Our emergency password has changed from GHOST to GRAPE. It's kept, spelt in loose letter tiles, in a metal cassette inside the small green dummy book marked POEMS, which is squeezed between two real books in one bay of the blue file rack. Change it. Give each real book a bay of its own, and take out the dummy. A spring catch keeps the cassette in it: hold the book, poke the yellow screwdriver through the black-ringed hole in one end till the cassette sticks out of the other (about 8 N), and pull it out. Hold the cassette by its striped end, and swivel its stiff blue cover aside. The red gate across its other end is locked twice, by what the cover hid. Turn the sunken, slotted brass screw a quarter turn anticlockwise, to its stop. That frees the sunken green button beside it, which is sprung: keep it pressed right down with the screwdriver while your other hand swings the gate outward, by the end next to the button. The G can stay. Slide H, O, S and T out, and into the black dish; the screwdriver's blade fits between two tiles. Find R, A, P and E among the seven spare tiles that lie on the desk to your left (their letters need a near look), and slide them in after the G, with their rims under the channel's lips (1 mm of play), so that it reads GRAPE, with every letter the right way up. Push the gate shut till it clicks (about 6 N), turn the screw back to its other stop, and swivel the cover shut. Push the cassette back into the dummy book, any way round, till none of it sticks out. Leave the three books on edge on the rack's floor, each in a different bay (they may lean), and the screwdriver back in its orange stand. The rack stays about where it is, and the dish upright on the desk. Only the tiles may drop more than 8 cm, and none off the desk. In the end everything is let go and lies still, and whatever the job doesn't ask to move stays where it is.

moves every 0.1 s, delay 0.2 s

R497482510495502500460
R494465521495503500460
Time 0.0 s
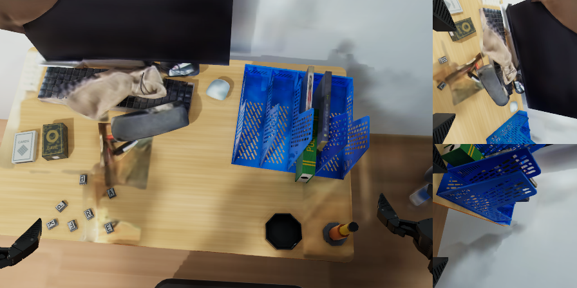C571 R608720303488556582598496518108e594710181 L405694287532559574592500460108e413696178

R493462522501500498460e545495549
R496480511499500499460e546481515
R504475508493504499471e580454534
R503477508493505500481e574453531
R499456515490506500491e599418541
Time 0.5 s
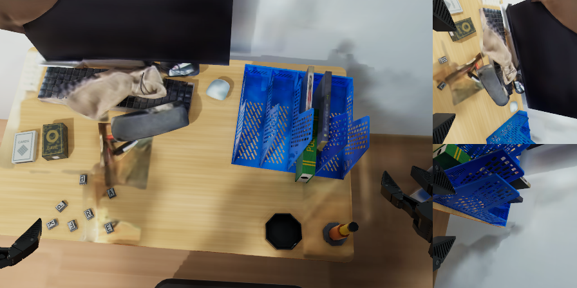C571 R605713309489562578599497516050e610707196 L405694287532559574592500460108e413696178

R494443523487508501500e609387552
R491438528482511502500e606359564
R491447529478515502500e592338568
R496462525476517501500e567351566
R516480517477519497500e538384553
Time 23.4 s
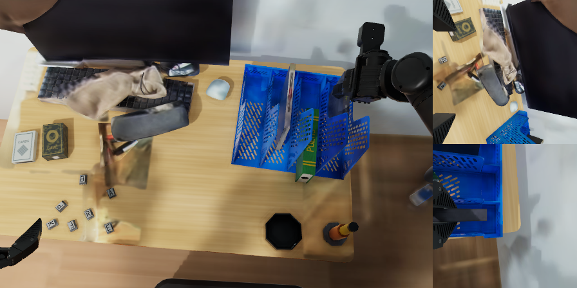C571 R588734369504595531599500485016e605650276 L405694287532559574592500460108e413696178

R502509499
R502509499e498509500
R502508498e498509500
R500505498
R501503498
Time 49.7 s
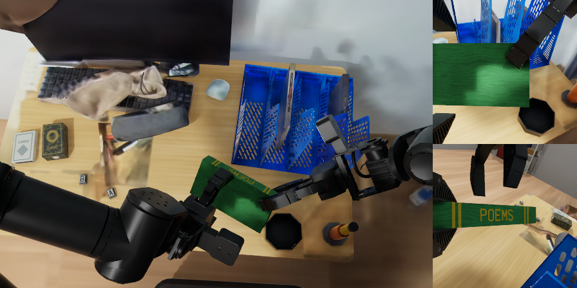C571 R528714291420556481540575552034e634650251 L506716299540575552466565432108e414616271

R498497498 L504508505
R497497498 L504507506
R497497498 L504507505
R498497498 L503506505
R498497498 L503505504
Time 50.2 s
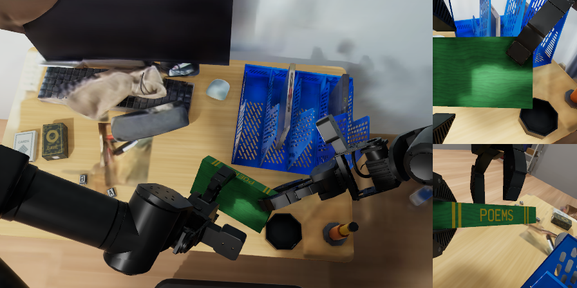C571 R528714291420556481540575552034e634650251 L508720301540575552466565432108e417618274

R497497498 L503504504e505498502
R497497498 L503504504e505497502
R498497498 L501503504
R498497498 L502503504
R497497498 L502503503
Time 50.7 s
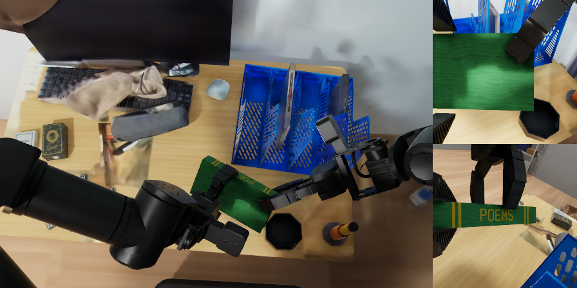C571 R528714291420556481540575552034e634650251 L509722302540576552466565432108e419619275

R497497498 L502503503
R498497498 L502502503
R498497498 L502502503
R497497498 L502502502
R497497498 L502502502
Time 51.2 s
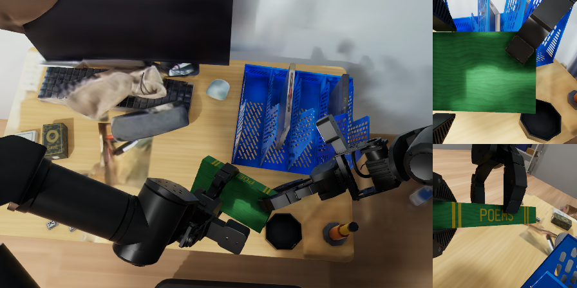C571 R528714291420556481540575552034e634650251 L509724303540576552466565432108e420620276

R498497498 L502502502
R498497498 L502502503
R497497498 L502502503
R497497498 L502502502
R498497498 L502502502
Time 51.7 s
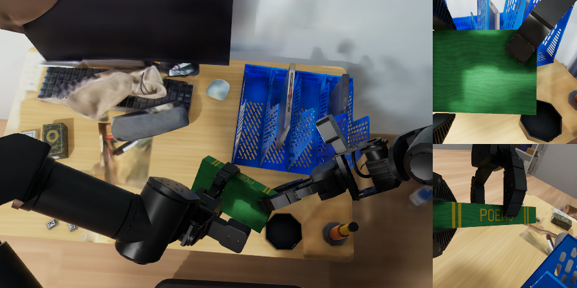C571 R528714291420556481540575552034e634650251 L510725304540575552466565432108e421620277

R498497498 L502502503
R497497498 L502501502
R497497498 L501501501500500500460e502496500
R498497498 L501500501500500499460e502496499
R498497498 L500499502500500499460
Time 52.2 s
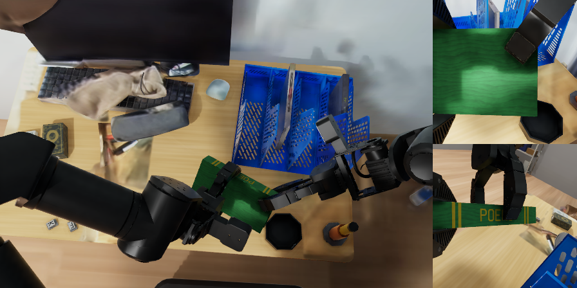C571 R528714291420556481540575552034e634650251 L511726304540576552466565432104e422621278

R497496499 L499500501500500500460
R497497499 L499500501500500500460
R497497498 L499500501500500500460
R498497498
R498497498
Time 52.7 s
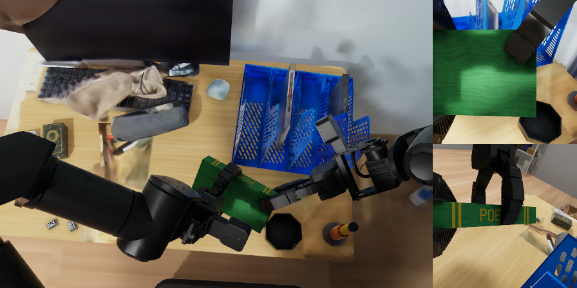C571 R528714291420556481540575552034e634650251 L511726305541575552466565432095e422620278

R498497498
R498497498
R498497498
R498497498
R498497499
R498497499
R498497499499500501514
R498497499499500501513
R498498499500500501510
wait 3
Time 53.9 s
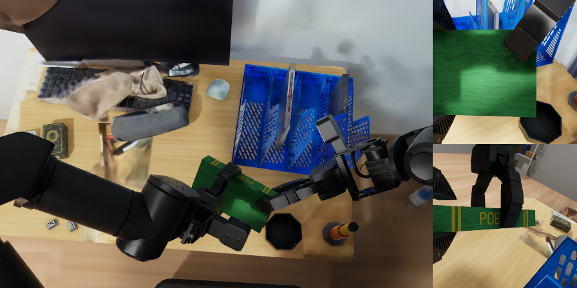C571 R527712291419555480539577551045e635650250 L511726305541575552467565432095e422620277

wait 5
R514493504e503495497
R537476510e509487489
R543470513e510485487
R524483511e505492494
R507497504
R501502500
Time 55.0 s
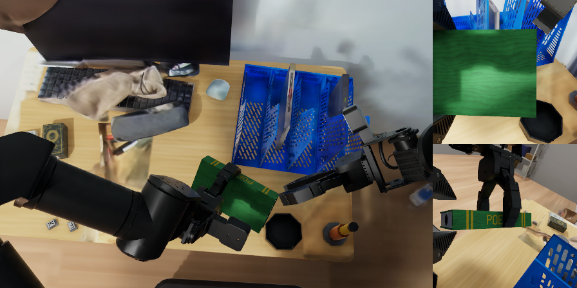C571 R538704294418554480538576552046e637647247 L510726305540576552466565432096e422620277

R501502500
R501502500
R501502499
R501502499
R501502500
R501502500
R501502500
R501502499
R501502499
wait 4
R502504497500499497500e499498502
R506512491501497492500e499494502
R512520484504494485500e499489502
R522527479507492478500e500483501
R533529477510491474500e500479499
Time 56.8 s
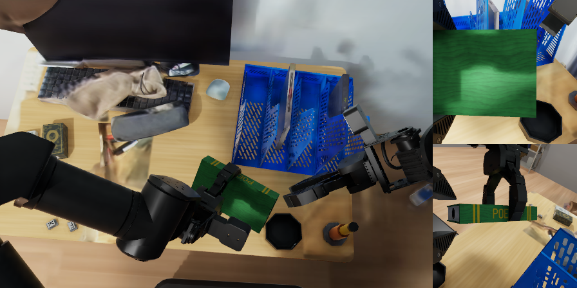C571 R543709291427565479546570555046e637643246 L510726305540575552466565432096e422620277

R543527478512490471500e501476496
R552523481513489470500e501476495
R556515486514489471500e501476494
R554508491514490474500e501478492
R547501496512491479500e501481492
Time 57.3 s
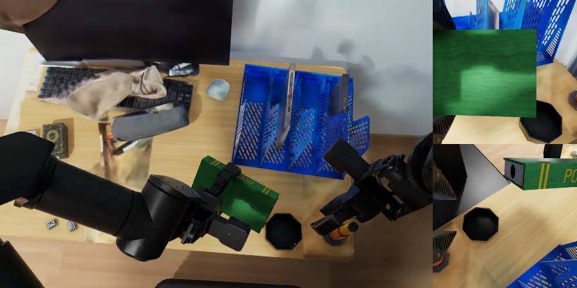C571 R563723281469594486561531573046e637635246 L510726305540575552466565432096e422620277

R536498498509493484500e500486494
R522497500506495490500e500491496
R508498499502498497500e500496498
R502499500
hold
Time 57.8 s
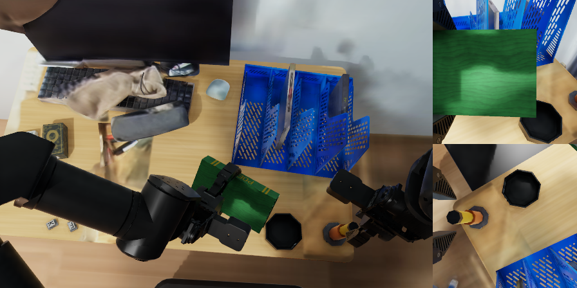C571 R582724279500600500556500583046e638627243 L510726305540575552466565432096e422620277

hold
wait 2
R499504501500492500500
R499509501500484500500
R499511500500482500500
R499511498499482500500
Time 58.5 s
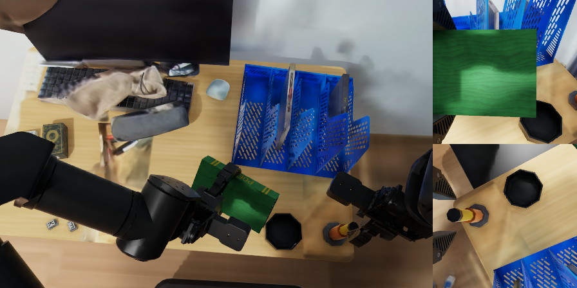C571 R582725280500600500549500587046e638628242 L510726305540575552466565432096e422620277

R499521498499490500500e499502503
R498532498e496503508
R503529497
R502514497499500499460
R501504499500500499460
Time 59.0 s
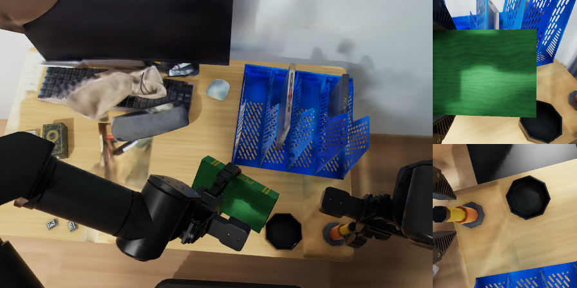C571 R582735280499600500532500595046e638631243 L510726305540575552466565432096e422620277

R500501501500500500464
R500501500500500500479
R500500500500500500479
R500500500500500500479
R500495501
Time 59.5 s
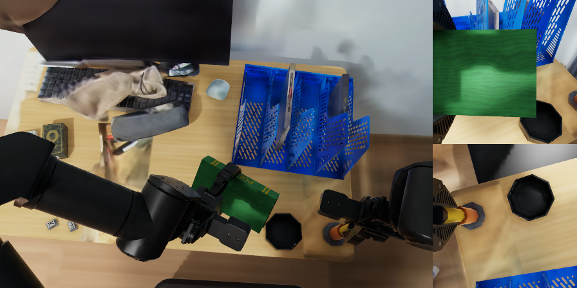C571 R582737280500600500532500595022e638631244 L510726305540575552466565432096e422620277

R500490501
R499487502
R499487502
R499482502
R500478502e499483495
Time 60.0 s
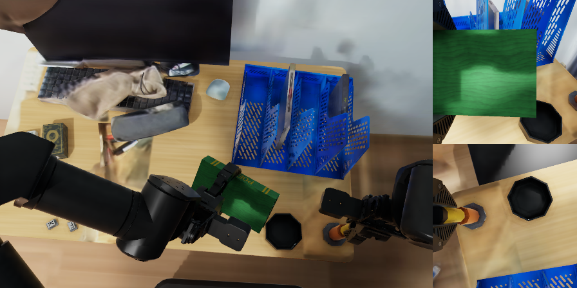C571 R582733280500600500532500595022e638629243 L510726305540575552466565432096e422620277

R500475503e498481494
R501475502
R500475502
R500475503
R500475503
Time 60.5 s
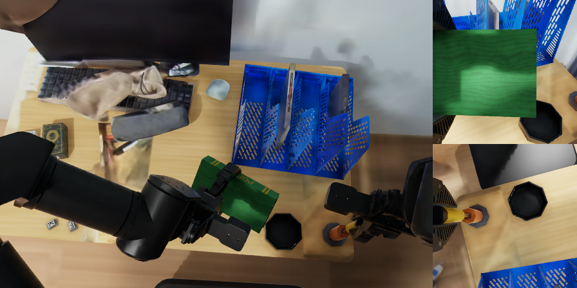C571 R582722279500600499532501595022e637623241 L510726305540575552466565432096e422620277

R500475503e497481492
R500485502e497484494
R501494502
hold
hold
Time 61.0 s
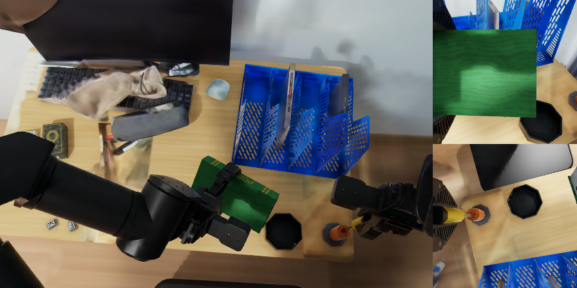C571 R582713280500600500532500595022e637617238 L510726305540575552466565432096e422620277

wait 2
L500503500498499500490e500502501
L500509498493497499490e497506501
L499518495485494497490e492511500
L499523494479492495490e487516499
L498524494476490494490e484520498
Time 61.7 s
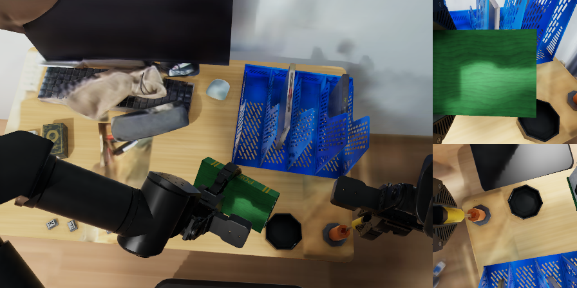C571 R582713280500600500532500595022e637617238 L511728304540579547469560426096e421622277

L498522493474490492490e483523496
L500517493473492490490e482523495
L497513495475493490490e483522494
L495509497478494490490e485520493
L495505498482496491490e487517493
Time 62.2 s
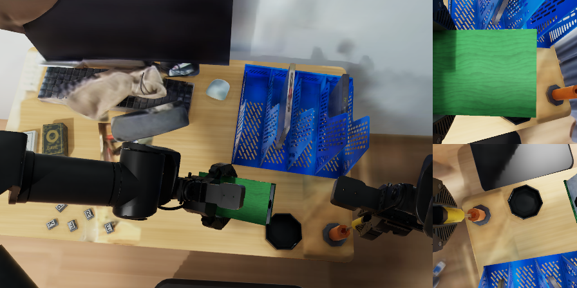C571 R582713280500600500532500595022e637617238 L511738300548587511488519403095e413632276

L494503499487497493490e490513494
L496501499492498496490e494508496
L498501498496499498490e497503498
L501500497
L500500496
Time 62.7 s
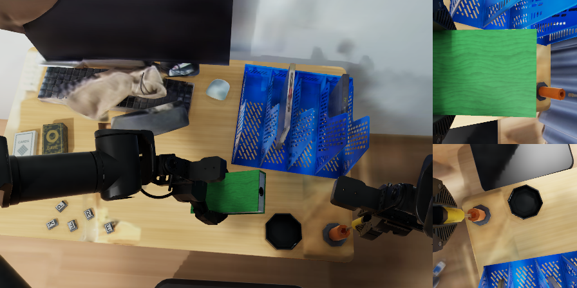C571 R582713280500600500532500595022e637617238 L509739300557582497493501400095e408638273

L500500497
L500500497
L501500497
L501500497
L501500497
L501500497
L501500497
L500500497
L500500498
hold
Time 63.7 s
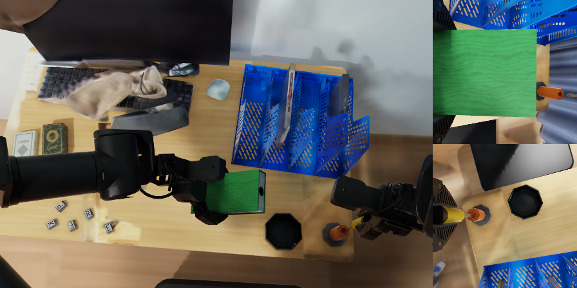C571 R582713280500600500532500595022e637617238 L509739299557582496493500400095e408638273

hold
R498501502500500501490e501501499
R491502506500501506490e503503496
R482502510500502512490e507507491
R476501515501504517490e510512487
R472498520502504520490e512515484
R470494523503502523490e513518482
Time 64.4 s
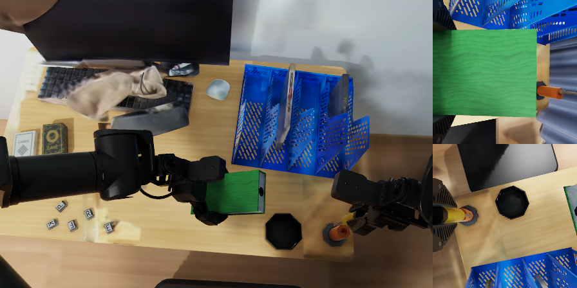C571 R576713283488599501533503594022e638619235 L509739299557582496493500400095e408638273

R471489524504500525490e513521480
R474485522504498525490e513524479
R478482519505496524490e511526480
R482482514506495523490e509527481
R486483508507493520490e508528482
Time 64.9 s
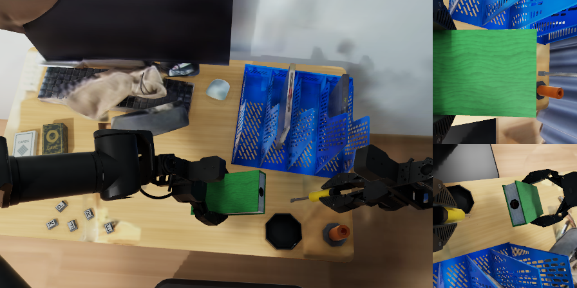C571 R560707295447584507528509596022e644629226 L509739299557582496493500400095e408638273

R490485502507492517490e506527484
R492488498506492515490e504524487
R495492496505493512490e502520490
R497495495504494508490e501515492
R498498496502496505490e501509495
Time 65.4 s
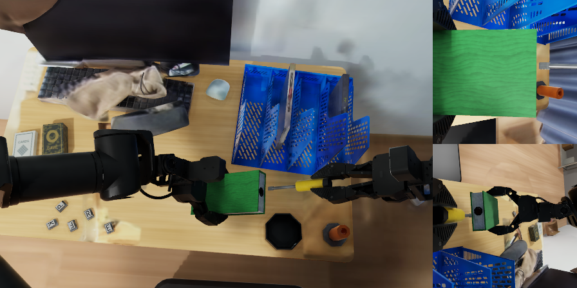C571 R553699297421561507510502599022e647642218 L509739299557582496493500400095e408638273

Re500504497
R501502499
hold
hold
hold
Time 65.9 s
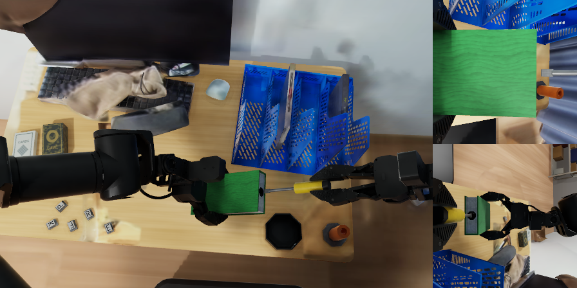C571 R552698296418557505506500600022e648645217 L509739299557582496493500400095e408638273

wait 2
R500502499
R500504499501501500490
R496505499
R492506499
R491506498
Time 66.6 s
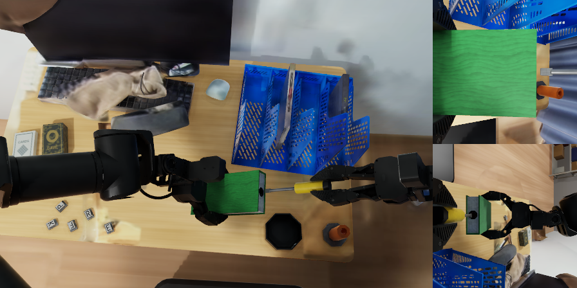C571 R552699297418557507508499600022e648645217 L509739299557582496493500400095e408638273

R491507498
R491506498
R492506499
R492506499
R491507499
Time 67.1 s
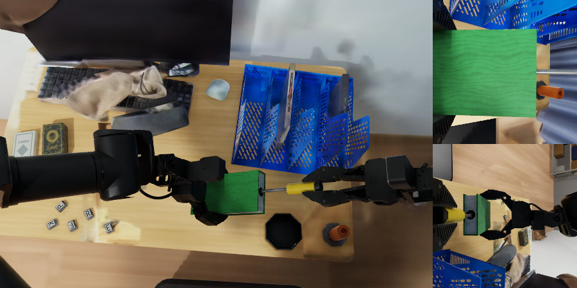C571 R549701297418557506507499600022e647642219 L509739299557582496493500400095e408638273

R491507499
R492507499
R492507498 L502498500
R492507498 L502499500
R492507499
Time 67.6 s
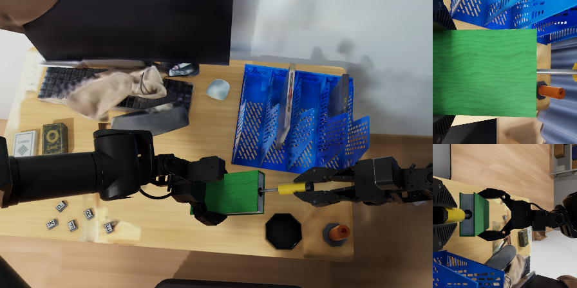C571 R545704297418557507507499600022e646639224 L508740299557582496493500400095e408638273

R491507499
R492507499
R492507499
R493506499
R494505499
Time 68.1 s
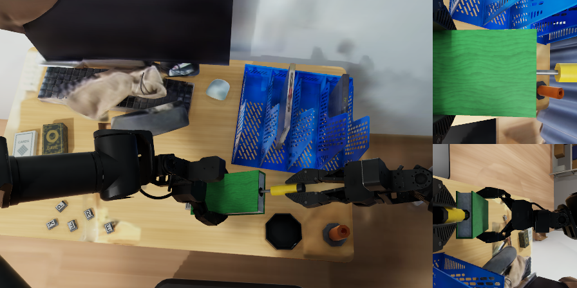C571 R540707297418557506507499600022e645636229 L509739299557582496493500400095e408638273

R494504500
R494504500
R494504500
R495504499
R497502499
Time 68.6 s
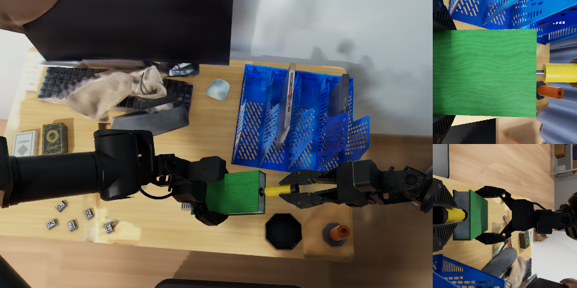C571 R538709297418557506507499600022e643635232 L509739299557582496493500400095e408638273

hold
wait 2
R513491499
R527481498
R534475501
R534474501 L498501501
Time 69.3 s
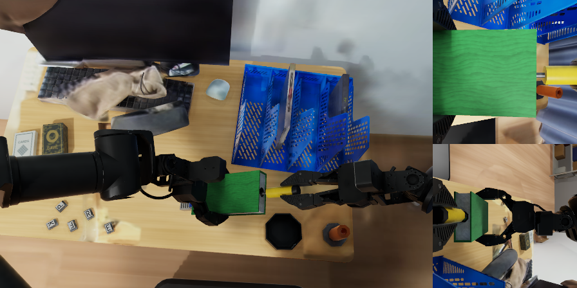C571 R542706296418557505506500600022e645638228 L509739299557582496493500400095e408638273

R534473502 L498501502
R533473502 L497502502
R519482503 L498501501
R506492504
hold
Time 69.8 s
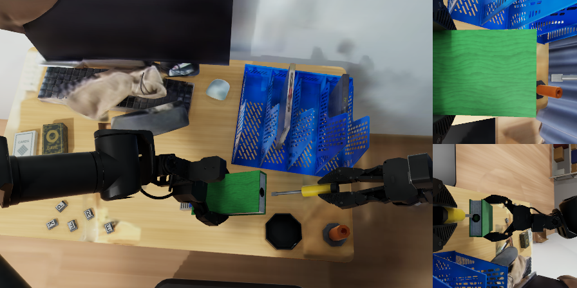C571 R558695295418557506507500600022e648650212 L509739299557582496493500400096e408638273

hold
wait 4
R498501500499500498490e500495504
R494504500497501495490e500485511
R490509498495502489490e499473519
R491516493494502483490e497462525
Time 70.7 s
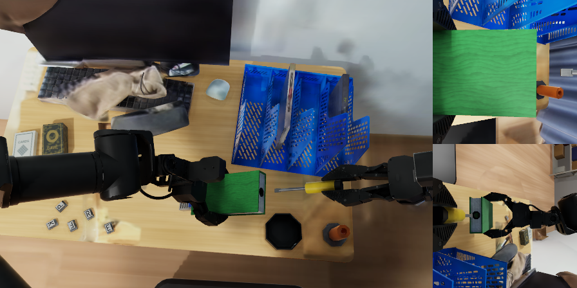C571 R557696296420559506508501600022e647647214 L509739299557582496493500400096e408638273

R496523487493502478490e493454529
R510529483494502472490e488446529
R524530479496502467490e482444528
R539529475497502465490e477445524
R549521476499500466490e475449519
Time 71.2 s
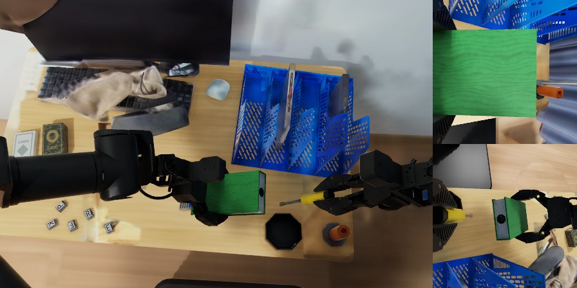C571 R558707291447585502516508598022e644628225 L509739299557582496493500400096e408638273

R552513479500500469490e475457514
R545505484500500475490e479467510
R529500490500499485490e486480505
R512499497501499494490e494492501
R504500499
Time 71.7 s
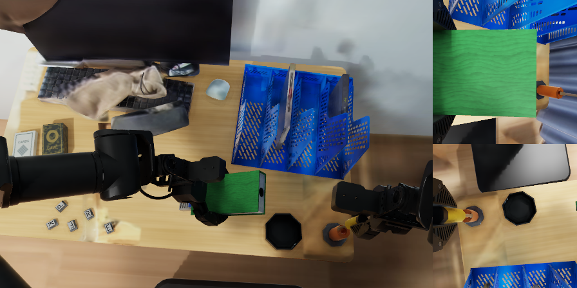C571 R580714280496600500521501598022e634607233 L509739299557582496493500400096e408638273

hold
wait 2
R501506499499501499490
R501510498499501498490
R500513499
R499513500
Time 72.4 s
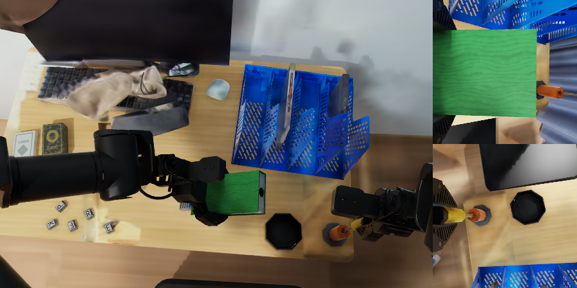C571 R583716279501600500521500598022e632606235 L509739299557582496493500400096e408638273

R499514500
R500515500
R500519499
R500523499
R501523498
